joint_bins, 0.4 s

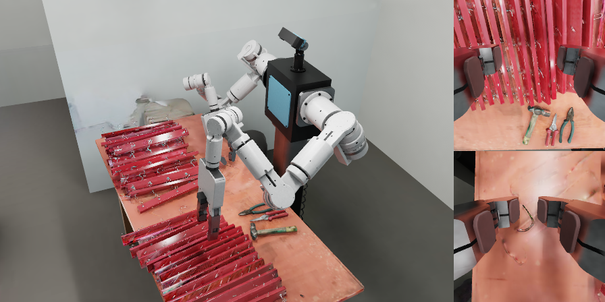R joints 134 -79 58 105 -117 120 -38, 266 -168 33, -12 35 -93, 99 15 -7, 38. L joints -148 -74 130 -100 -52 127 -58, 556 384 162, 10 3 -99, 3 -100 -2, 101. Camera 871 1474 1298, -28 -78 -56, -94 34 0

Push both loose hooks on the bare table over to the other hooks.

171 124 138 110 148 149 127 137 118 110 155 152 146 110 180 252
